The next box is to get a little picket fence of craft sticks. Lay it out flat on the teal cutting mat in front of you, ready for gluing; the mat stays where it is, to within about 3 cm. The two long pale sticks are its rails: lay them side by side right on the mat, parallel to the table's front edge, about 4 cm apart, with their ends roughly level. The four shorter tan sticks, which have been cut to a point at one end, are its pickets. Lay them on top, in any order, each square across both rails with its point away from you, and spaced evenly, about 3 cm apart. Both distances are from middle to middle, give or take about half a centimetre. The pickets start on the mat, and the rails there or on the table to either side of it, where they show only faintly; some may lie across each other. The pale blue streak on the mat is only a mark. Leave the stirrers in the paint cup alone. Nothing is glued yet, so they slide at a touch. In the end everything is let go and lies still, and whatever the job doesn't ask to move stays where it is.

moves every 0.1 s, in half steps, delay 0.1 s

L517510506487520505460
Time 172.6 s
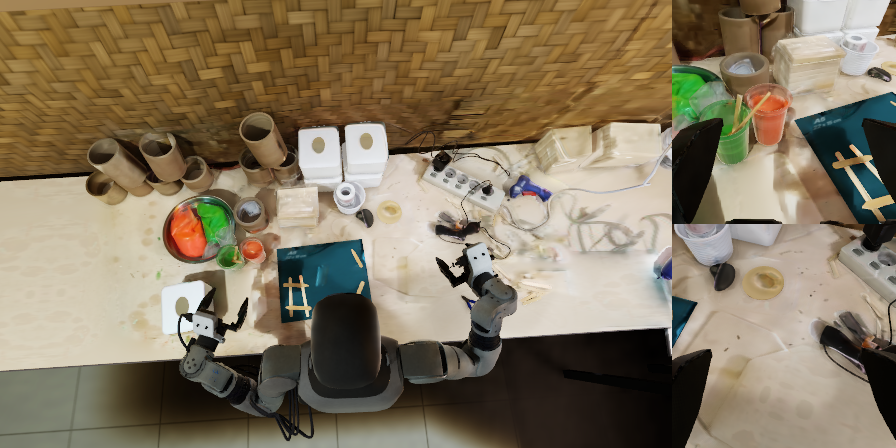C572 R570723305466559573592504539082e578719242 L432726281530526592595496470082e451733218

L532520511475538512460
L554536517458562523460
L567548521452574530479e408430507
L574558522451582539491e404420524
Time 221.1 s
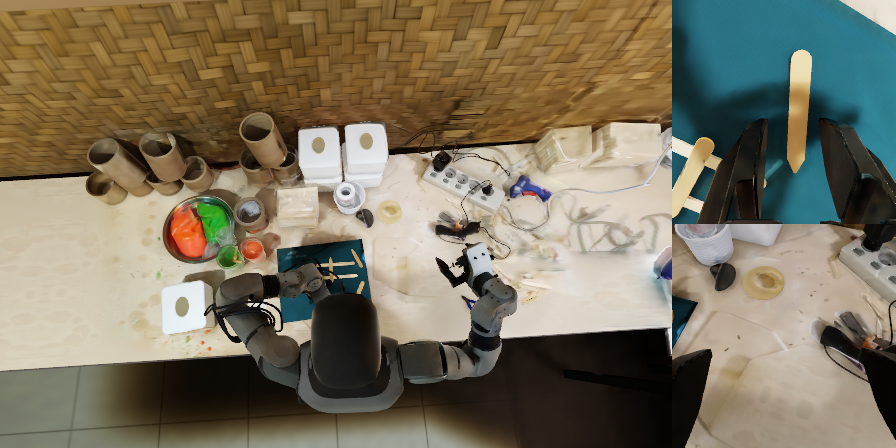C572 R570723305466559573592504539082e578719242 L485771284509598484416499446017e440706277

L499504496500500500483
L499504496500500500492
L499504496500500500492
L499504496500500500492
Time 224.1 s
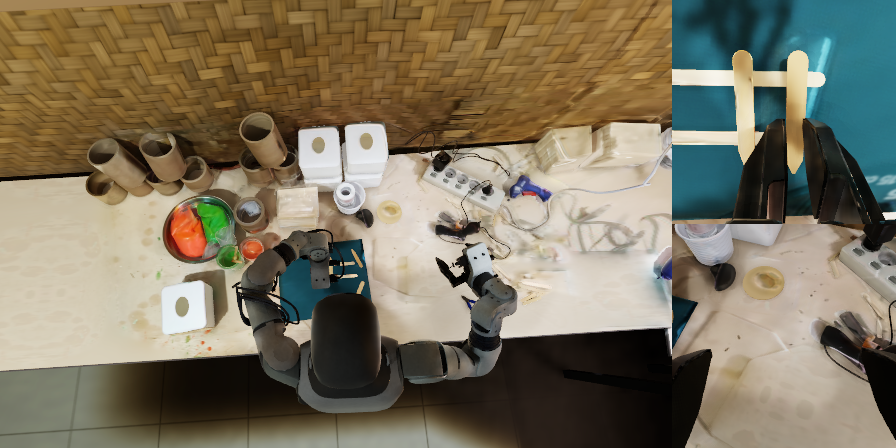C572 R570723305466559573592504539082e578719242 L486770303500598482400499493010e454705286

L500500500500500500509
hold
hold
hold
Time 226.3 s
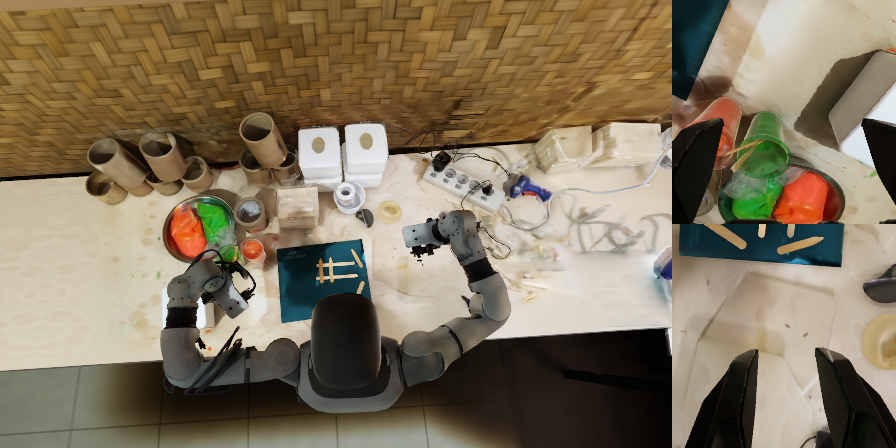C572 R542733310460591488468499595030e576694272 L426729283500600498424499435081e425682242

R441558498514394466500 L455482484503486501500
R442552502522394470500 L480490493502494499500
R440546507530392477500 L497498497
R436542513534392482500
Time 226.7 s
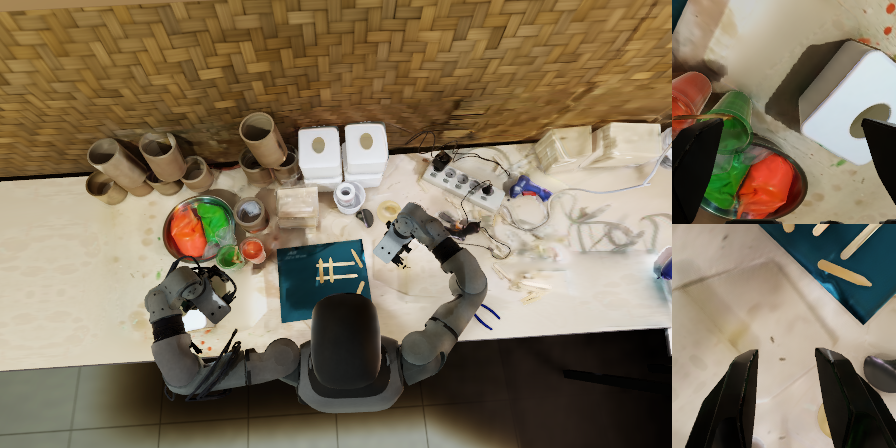C572 R531743310490598481416502555030e565694283 L421727281500600499427499432081e425682240

R433546516537392491500e444498531
R431548517540390497500e448498525 Le504488500
R436562513538392504500 Le504488500
R432574508535392507500 L500494506
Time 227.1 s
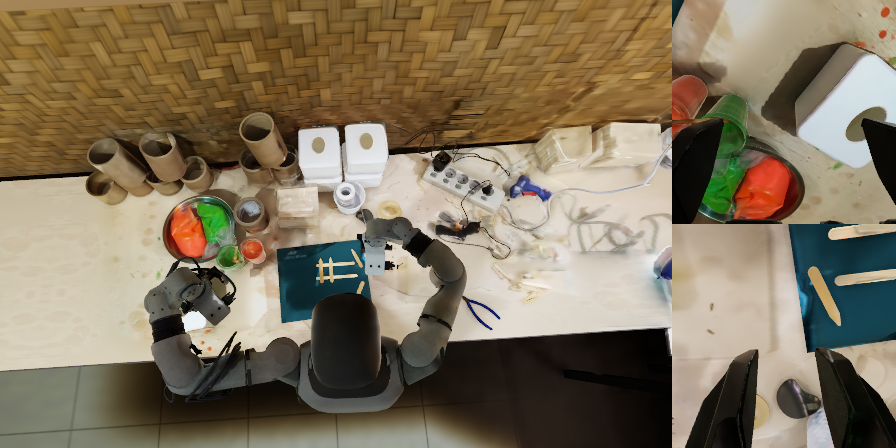C572 R521751312500600500400500500030e557696287 L420728279499600497427497431081e425681239

R449572508525420509500 L503488512508500499500
R466566507518446508500 L501496504
R483538507509476507500
R490514506504490505500
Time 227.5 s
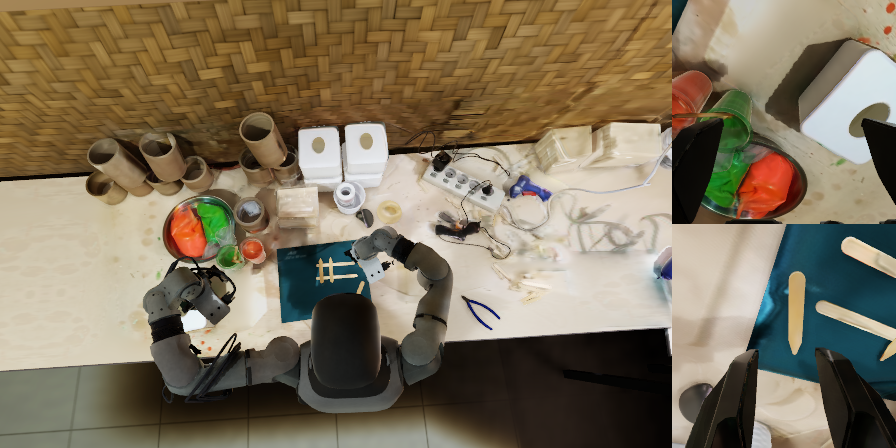C572 R514765313494599514411501455030e552701288 L420727281500600499427499431081e425681239

R492498501
R491496499
R490496497498500505500
R490496497498500505500
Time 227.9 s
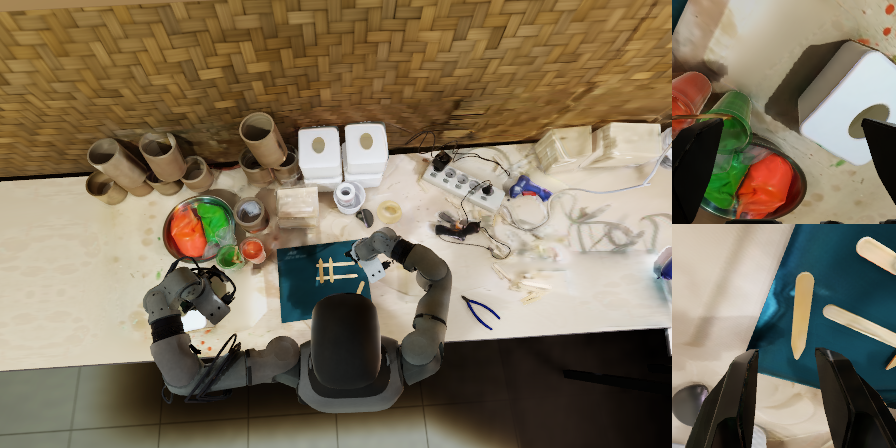C572 R514765314493599514411501454030e551702288 L420727281500600499427499431081e425680239

R491496499
R494496500
R496496501
hold
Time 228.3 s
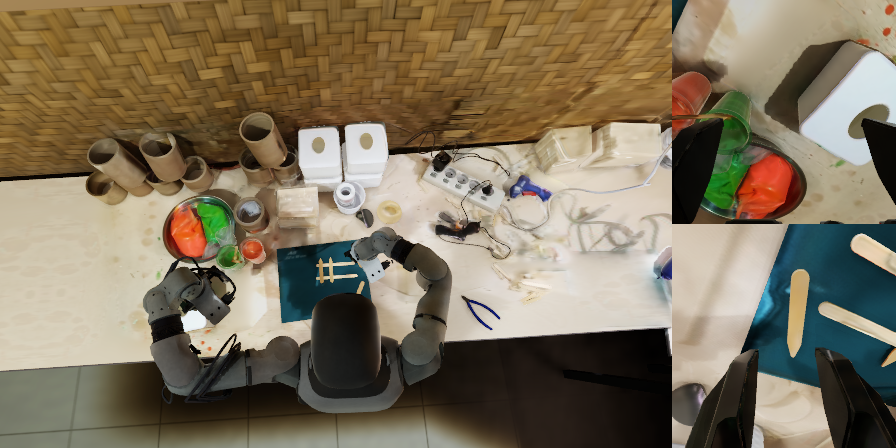C572 R513765314492599514411500454030e551702288 L420727281500600499427499431081e425680239

hold
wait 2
R495504498
R492508497
R491512495
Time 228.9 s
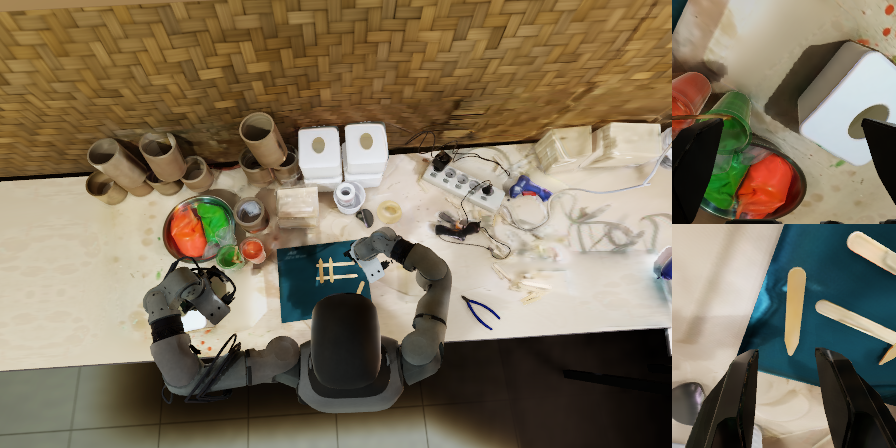C572 R512765313491599514411499454030e551702288 L420727281500600499427499431081e425680239

R498512494
R502514495
R504518499
R504516499
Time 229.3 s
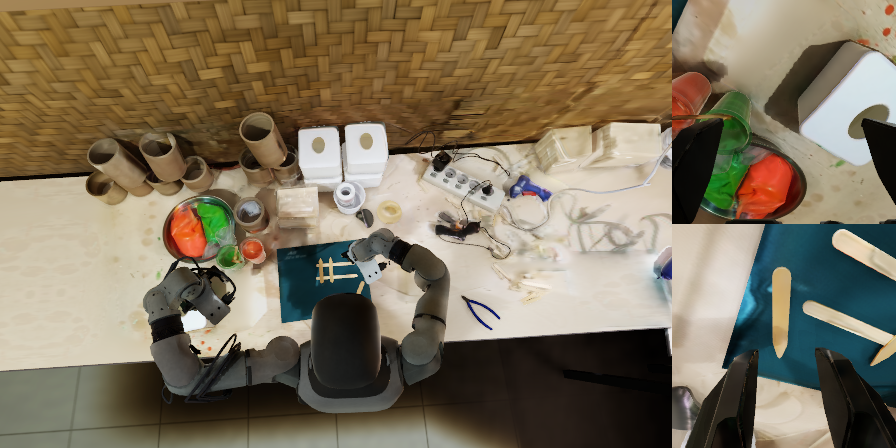C572 R511766313490599514411498454030e550703288 L420727281500600499427499431081e425680239

R506518500
R506520498
R506518498
R504514499
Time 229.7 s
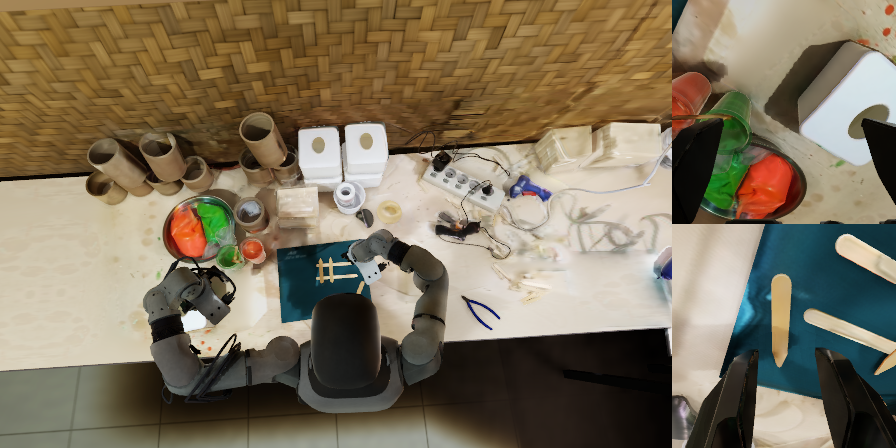C572 R511768313490599514411498454030e550704288 L420727281500600499427499431081e425680239

R506512500
R506512498
R506512498
R503512497
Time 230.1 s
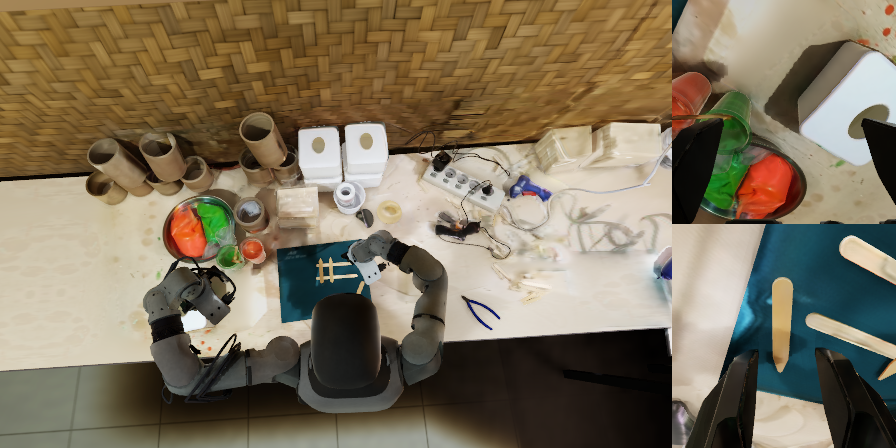C572 R511769313490599514411498454030e549705288 L420727281500600499427499431081e425680239

R504512499
R506512498
R506512498
R506512498
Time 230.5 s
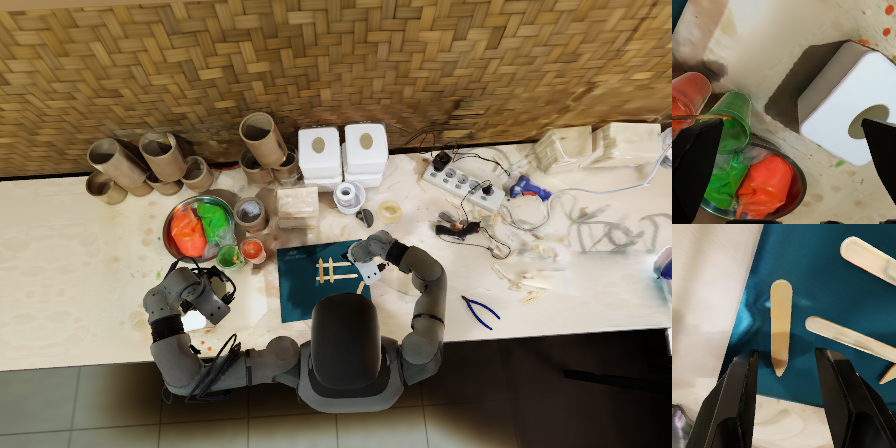C572 R511770313490599514411498454030e549705288 L420727281500600499427499431081e425680239

R506512498
R506512498
R505512496
R505512496
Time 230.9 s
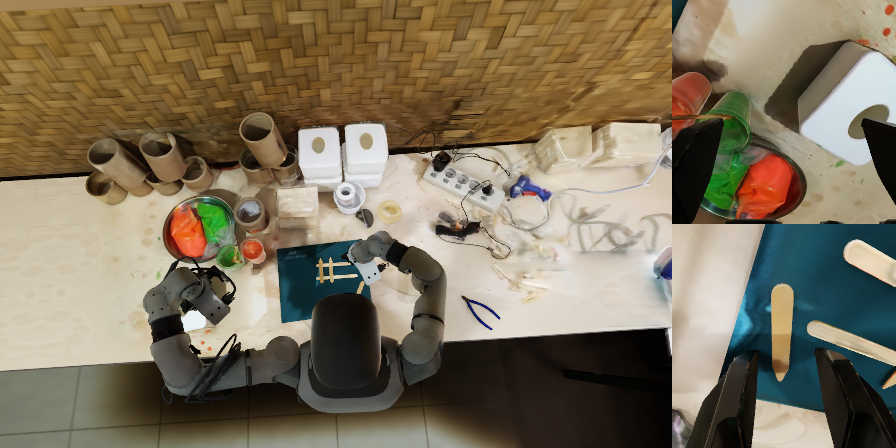C572 R511771313490599514411498454030e549705287 L420727281500600499427499431081e425680239

R506512498
R500500500500500500500
hold
hold
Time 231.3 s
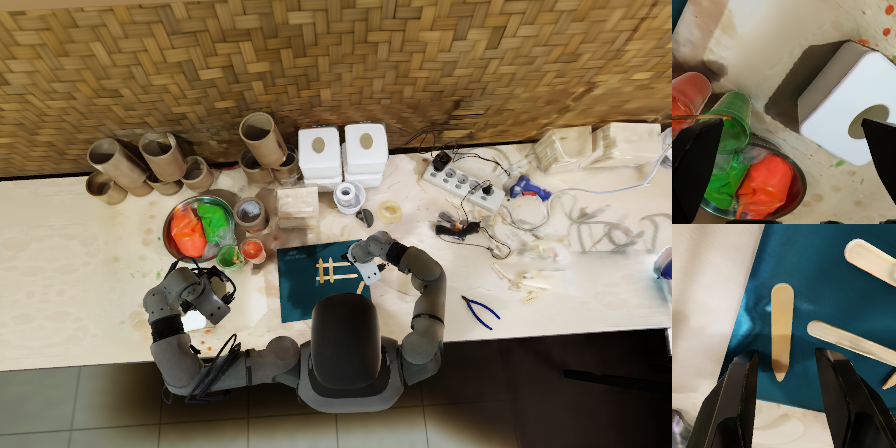C572 R511771313490599514411498454030e549705287 L420727281500600499427499431081e425680239

hold
R506504500
R510506498500500496500
R508506499
R506506498
R505506496499500498471
R505506496499500498471
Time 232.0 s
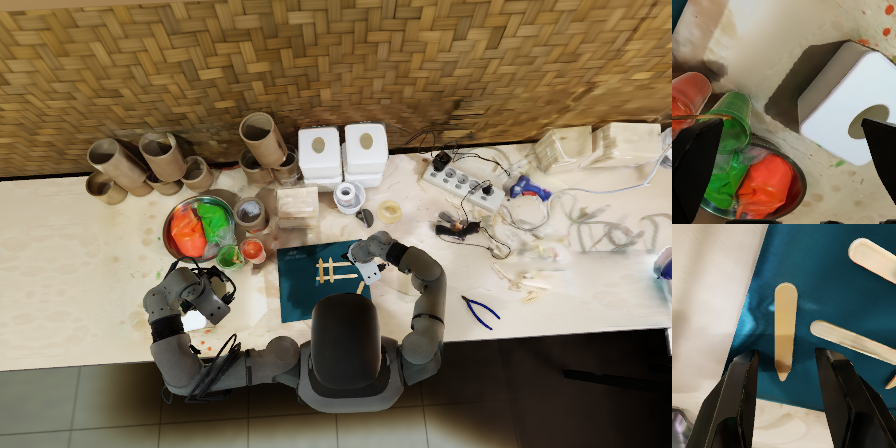C572 R511771314491599515411499455018e549705287 L420727281500600499427499431081e425680239

R503506497499498498483
R502506495497498499493
R502506495497498499493
R501506493497498499493
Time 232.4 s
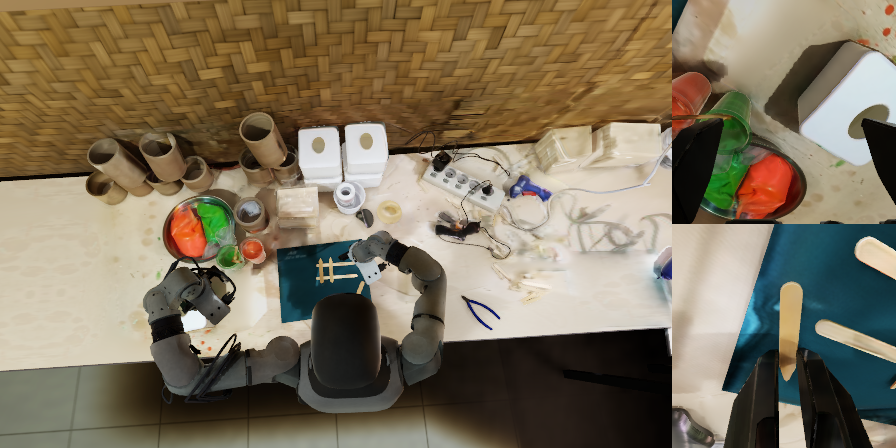C572 R512771314491599515411499455008e549705287 L420727281500600499427499431081e425680239

R502494495
R502482495
R493470488499508498493
R481460484500518500493
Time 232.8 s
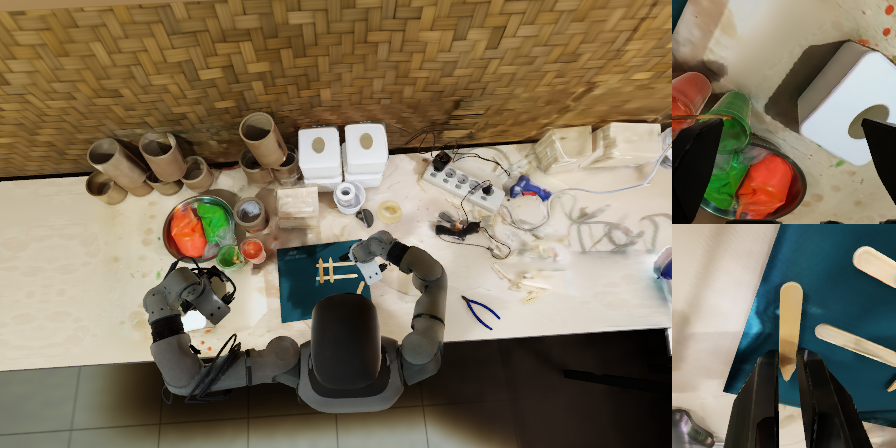C572 R512770313493599514411500455008e549705287 L420727281500600499427499431081e425680239

R452466467501542504493
R439478449499562503493
R442498452499562503493
R454508465501550502493
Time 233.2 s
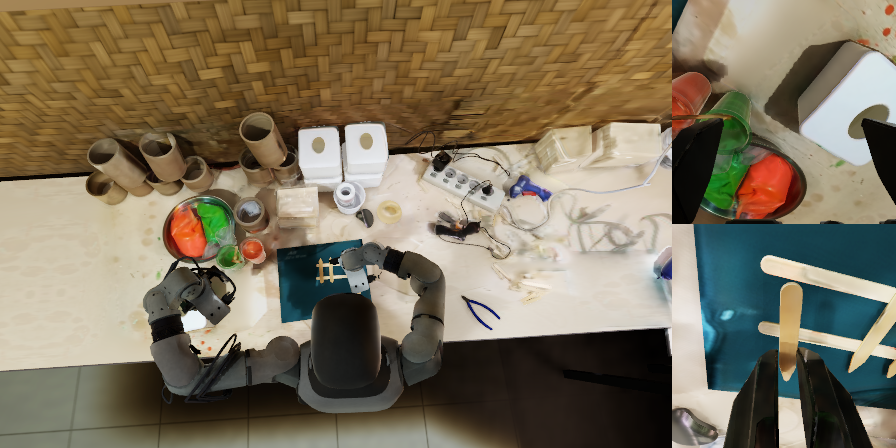C572 R503766305497599515402499481008e548709286 L420727281500600499427499431081e425680239

R480510487503530501493
R491502499503514501493
R502498506
hold
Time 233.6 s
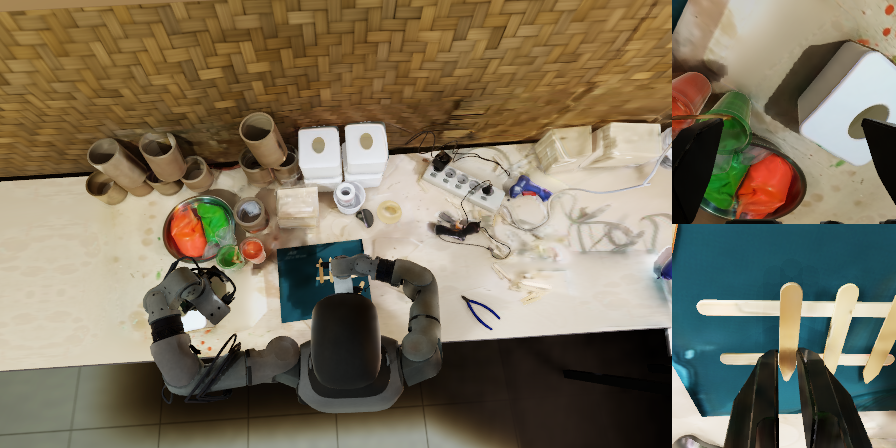C572 R500768303498599515400499494008e545713284 L420727281500600499427499431081e425680239

hold
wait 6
R500504504
R500510506
R500512506
